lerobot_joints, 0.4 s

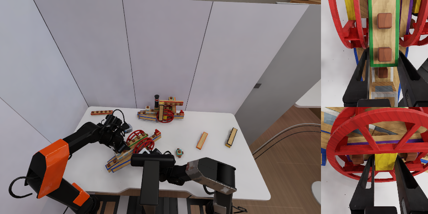R joints 70 108 -46 -39 -35 -11, 241 54 110, 78 51 -36, 63 -68 38, 24. L joints -28 89 -73 47 -17 17, 240 148 140, 18 -45 -87, -76 -63 17, 31. Camera -100 -13 808, 70 -1 -72, 3 -100 4
{"right_j1.pos": 70.5, "right_j2.pos": 108.0, "right_j3.pos": -45.6, "right_j4.pos": -38.5, "right_j5.pos": -35.5, "right_j6.pos": -11.5, "right_grip.pos": 25, "left_j1.pos": -28.4, "left_j2.pos": 89.3, "left_j3.pos": -73.4, "left_j4.pos": 47.4, "left_j5.pos": -16.8, "left_j6.pos": 17.1, "left_grip.pos": 32}

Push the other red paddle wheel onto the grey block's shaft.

{"right_j1.pos": 70.7, "right_j2.pos": 107.6, "right_j3.pos": -47.3, "right_j4.pos": -35.5, "right_j5.pos": -36.2, "right_j6.pos": -10.8, "right_grip.pos": 0, "left_j1.pos": -28.3, "left_j2.pos": 89.2, "left_j3.pos": -73.1, "left_j4.pos": 47.4, "left_j5.pos": -17.3, "left_j6.pos": 17.1, "left_grip.pos": 0}
